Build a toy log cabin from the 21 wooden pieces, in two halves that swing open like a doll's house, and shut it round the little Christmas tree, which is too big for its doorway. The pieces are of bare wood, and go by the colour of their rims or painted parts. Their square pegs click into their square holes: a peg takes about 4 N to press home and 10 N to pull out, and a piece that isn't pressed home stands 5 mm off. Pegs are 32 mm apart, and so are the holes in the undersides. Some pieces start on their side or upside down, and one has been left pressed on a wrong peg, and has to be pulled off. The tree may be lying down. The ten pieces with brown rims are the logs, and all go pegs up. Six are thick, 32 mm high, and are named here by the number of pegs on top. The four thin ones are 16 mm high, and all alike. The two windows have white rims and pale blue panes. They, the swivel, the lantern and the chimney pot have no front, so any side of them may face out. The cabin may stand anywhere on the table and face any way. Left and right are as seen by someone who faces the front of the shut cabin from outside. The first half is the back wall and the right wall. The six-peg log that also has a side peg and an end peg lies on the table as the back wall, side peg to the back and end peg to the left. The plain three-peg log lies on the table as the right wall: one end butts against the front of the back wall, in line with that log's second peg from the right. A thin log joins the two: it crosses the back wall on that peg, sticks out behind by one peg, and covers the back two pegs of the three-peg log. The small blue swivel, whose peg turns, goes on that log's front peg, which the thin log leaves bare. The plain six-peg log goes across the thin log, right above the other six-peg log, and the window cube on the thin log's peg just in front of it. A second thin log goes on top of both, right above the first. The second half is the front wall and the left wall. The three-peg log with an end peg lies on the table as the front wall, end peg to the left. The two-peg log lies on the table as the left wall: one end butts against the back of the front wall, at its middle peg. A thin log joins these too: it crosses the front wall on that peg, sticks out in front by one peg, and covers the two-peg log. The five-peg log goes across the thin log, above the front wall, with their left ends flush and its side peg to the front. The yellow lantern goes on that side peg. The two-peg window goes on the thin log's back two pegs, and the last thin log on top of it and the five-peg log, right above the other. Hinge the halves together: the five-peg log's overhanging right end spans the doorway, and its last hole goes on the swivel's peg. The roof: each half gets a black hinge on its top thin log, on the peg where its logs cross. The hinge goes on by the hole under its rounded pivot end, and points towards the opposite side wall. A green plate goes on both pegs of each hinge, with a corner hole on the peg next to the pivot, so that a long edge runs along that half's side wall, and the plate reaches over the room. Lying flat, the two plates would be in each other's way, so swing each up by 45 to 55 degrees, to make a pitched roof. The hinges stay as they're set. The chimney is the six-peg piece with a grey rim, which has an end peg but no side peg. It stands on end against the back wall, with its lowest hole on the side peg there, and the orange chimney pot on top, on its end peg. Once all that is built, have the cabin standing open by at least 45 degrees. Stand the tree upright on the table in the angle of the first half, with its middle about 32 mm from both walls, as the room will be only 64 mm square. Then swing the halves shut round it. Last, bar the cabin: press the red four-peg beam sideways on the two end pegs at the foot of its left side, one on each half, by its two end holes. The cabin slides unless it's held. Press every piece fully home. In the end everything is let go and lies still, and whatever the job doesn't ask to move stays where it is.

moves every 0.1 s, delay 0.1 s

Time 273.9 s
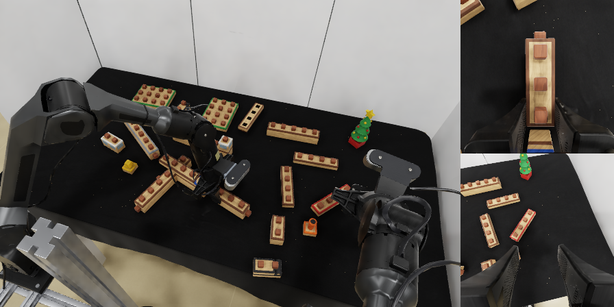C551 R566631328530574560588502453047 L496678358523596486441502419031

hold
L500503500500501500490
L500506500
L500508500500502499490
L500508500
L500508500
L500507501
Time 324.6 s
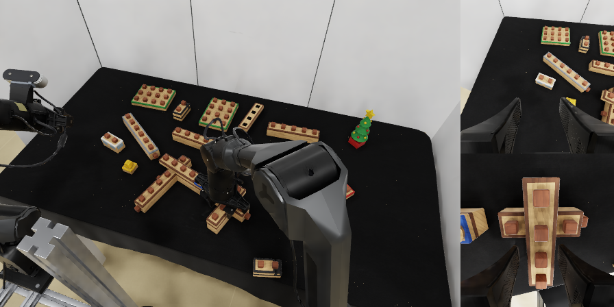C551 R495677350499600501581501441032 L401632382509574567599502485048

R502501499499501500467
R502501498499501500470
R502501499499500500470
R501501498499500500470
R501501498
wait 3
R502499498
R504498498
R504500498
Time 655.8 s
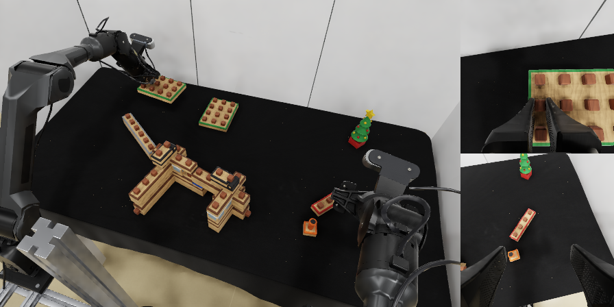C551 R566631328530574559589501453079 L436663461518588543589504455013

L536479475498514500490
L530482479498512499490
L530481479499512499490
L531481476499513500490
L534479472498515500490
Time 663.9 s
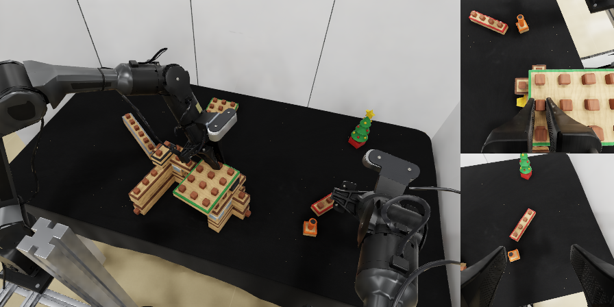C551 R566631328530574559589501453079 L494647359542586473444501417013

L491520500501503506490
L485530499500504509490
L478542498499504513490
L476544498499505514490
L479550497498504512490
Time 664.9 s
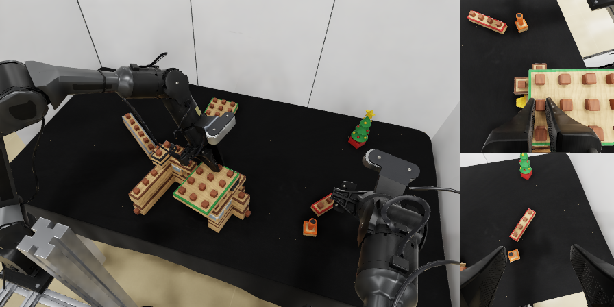C551 R566631328530574559589501453079 L494649360544586473443503418013

L486529498500503509490
L490510499501502507490
L498501499500500504490
L503493498499499500490
L503495500
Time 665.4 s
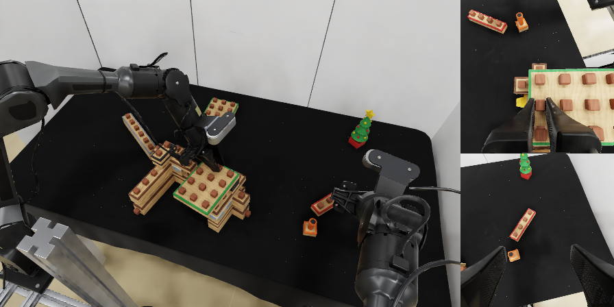C551 R566631328530574559589501453079 L494649360543586473444503417013

L501497500
L501497500
L501497500
L501497500
L501497500
L501497500
L501498500
L501498500
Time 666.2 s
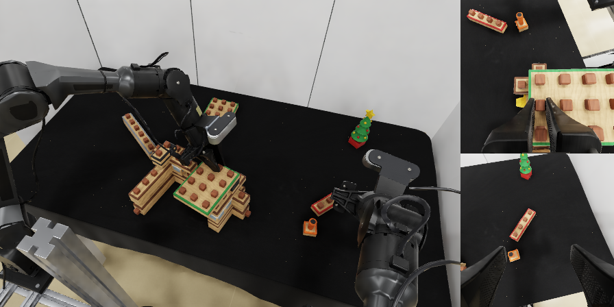C551 R566631328530574559589501453079 L494649360543586473444502417013

L501498500
hold
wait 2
L501499500500500500515
L500499500500500500515
L500499500500500500512
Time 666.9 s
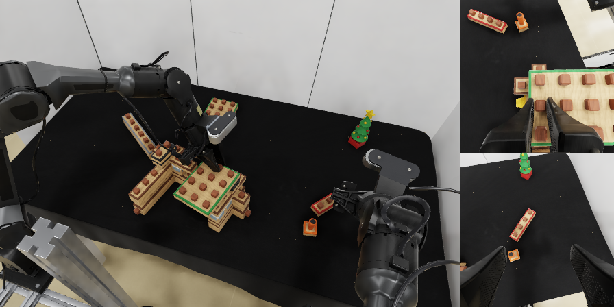C551 R566631328530574559589501453079 L495648360544586473445502417026

L498502499
L497502499
L498502499
L498502499
L494492503
L490482506
L482469516502498501500
L474461527505495502500
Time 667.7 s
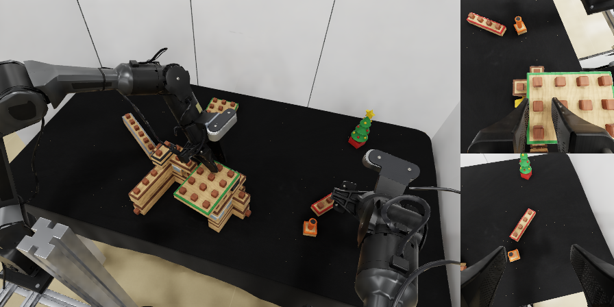C551 R566631328530574559589501453079 L493643359543586471443501418027

L471472537510488504500
L471485541513483506500
L474498543515480506500
L477506542516480505500
L479507544517480503500
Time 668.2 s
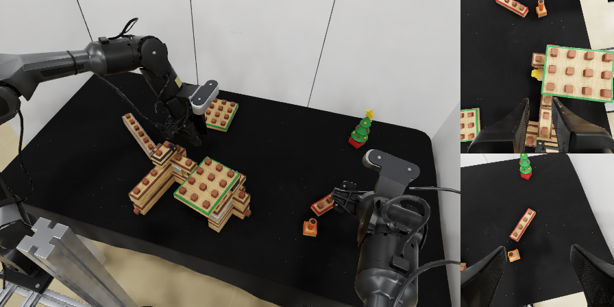C551 R566631328530574559589501453079 L483636373540592493460510409027

L479505545518480502500
L479500546519480500500
L479497546520481498500
L481492545521482496494
L482489543522483494494
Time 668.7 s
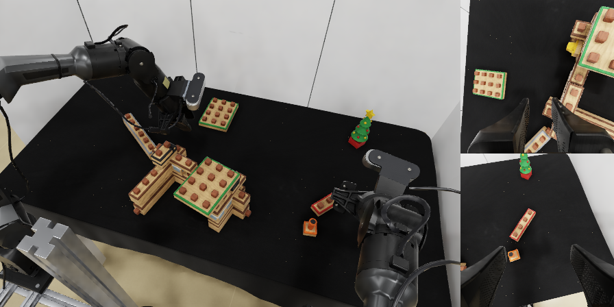C551 R566631328530574559589501453079 L474637389536589527486534407023

L484484540522485491492
L485481538523487490495
L488477533523491487493
L492474528523494485495
L497471518521499482494
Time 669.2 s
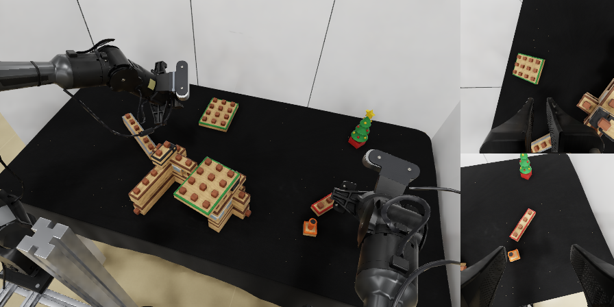C551 R566631328530574559589501453079 L468632400540574554504557418013

L502470509519502481500
L507473495515508480500
L510477484512512479500
L512485471508515481492
L509490479504512487492
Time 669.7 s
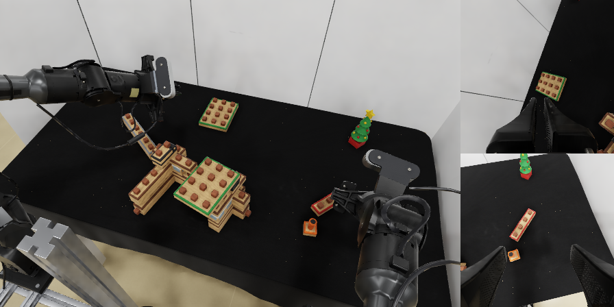C551 R566631328530574559589501453079 L470624396562550560514569429000

L508493478501512489500
L506495482499511493500
L505497484499510495500
L505503476496512496500
L505509466495515495500
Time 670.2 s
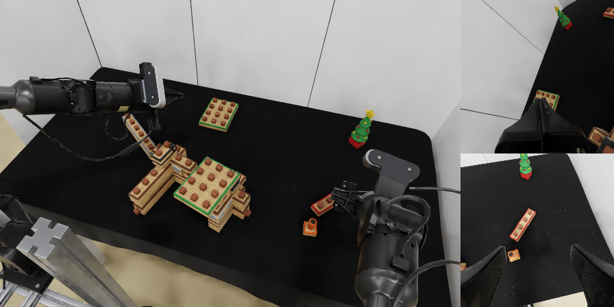C551 R566631328530574559589501453079 L472623390572545553511567427000

L504511463493514494500
L503513461492515496500
L501515460491515497500
L500516460491515498500
L498520459490515499500
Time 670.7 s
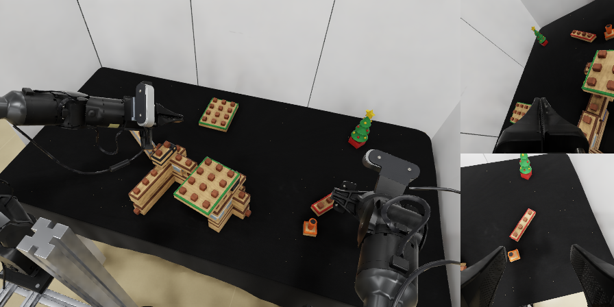C551 R566631328530574559589501453079 L473629375582546533500558419000

L497521459490515499500
L496523458489515499500
L496527462490513499500
L496532467491511498500
L497533474493509499500
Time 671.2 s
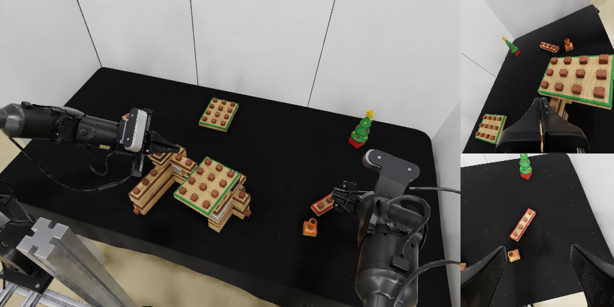C551 R566631328530574559589501453079 L471639360586549512486547413000

L498533486496504499500
L500530496
L500527501500499499500
L500518501
L504513501
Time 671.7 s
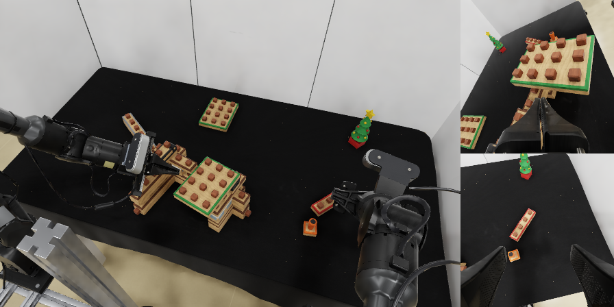C551 R566631328530574559589501453079 L470651358586550509483545412000

L508510501500499498500
L509509500
L509507499
L509506499
L509505499
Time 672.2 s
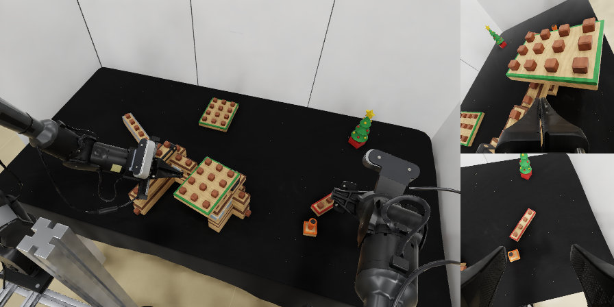C551 R566631328530574559589501453079 L472656359585551511485545412000

L510504499
L510502500
L508500500
L507498500
L505497499
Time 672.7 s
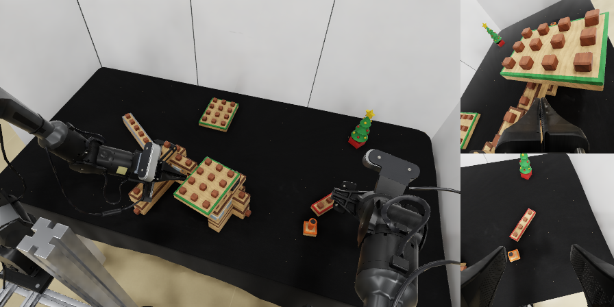C551 R566631328530574559589501453079 L474658359585551511485545412000

L505497499
L505497498
L504497498
L503497499
L502498500
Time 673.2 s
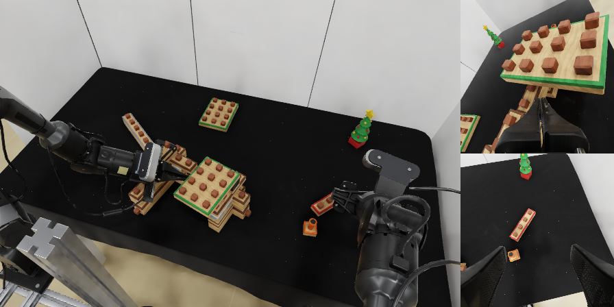C551 R566631328530574559589501453079 L474657358586549511485545412000

hold
hold
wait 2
L506503501
L512506502500499500500
L516508502
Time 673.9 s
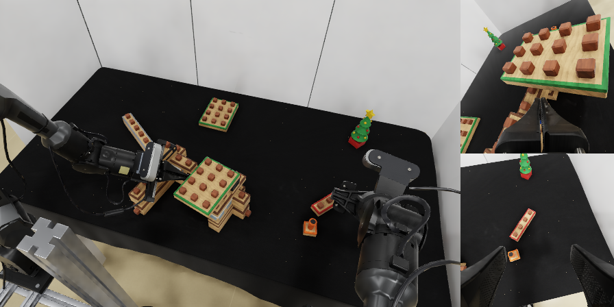C551 R566631328530574559589501453079 L477659359587549510485545412000

L518509503
L512495502
L506480501
L502476499
L501476497
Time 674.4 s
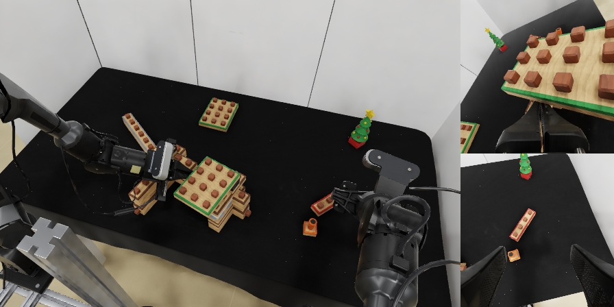C551 R566631328530574559589501453079 L481655360586549512487545411000

L504477495
L506476494
L508477493
L509477493
L510478492
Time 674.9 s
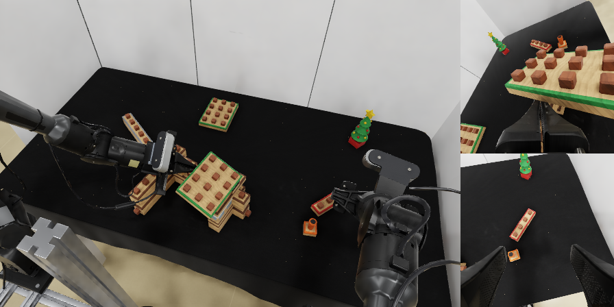C551 R566631328530574559589501453079 L483648358586549511486544411000

L510479492
L510479491
L510480491
L507485494
L503490497
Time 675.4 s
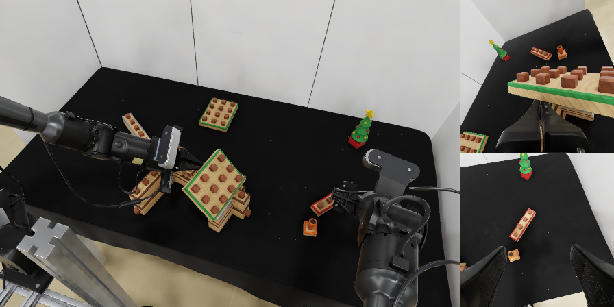C551 R566631328530574559589501453079 L487642355586549511486544412000

L500493499
L500494500
L500494500
L500494500
L500495500
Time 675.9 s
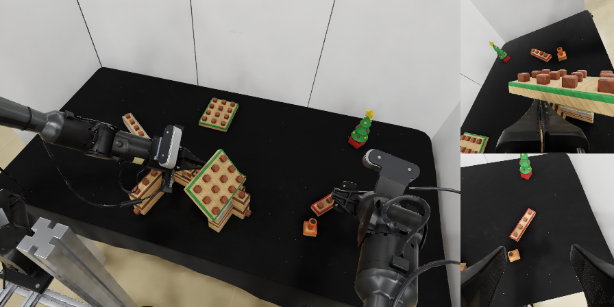C551 R566631328530574559589501453079 L487641355586549511486545412000

L500497500
hold
hold
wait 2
L490498501
L480496502
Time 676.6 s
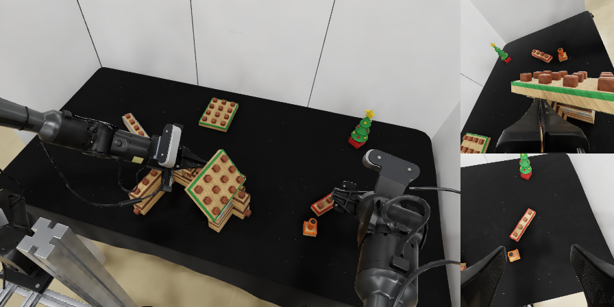C551 R566631328530574559589501453079 L487640355587549511486545412000

L476498515498494501500
L476503527496489503500
L486506538494484503500
L495507543493482504500
L500507539495484504500
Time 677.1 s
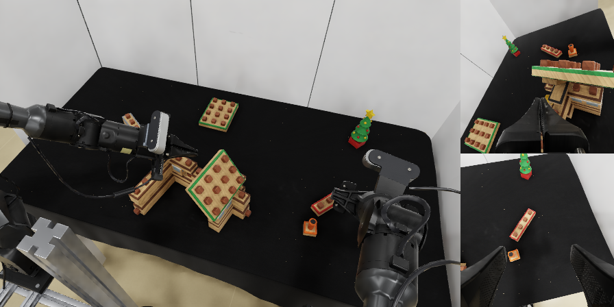C551 R566631328530574559589501453079 L482637365585549521497543410000

L502510540493483504500
L503513543492481505500
L502512538493483504500
L502514540492482504516
L502515542491480504516
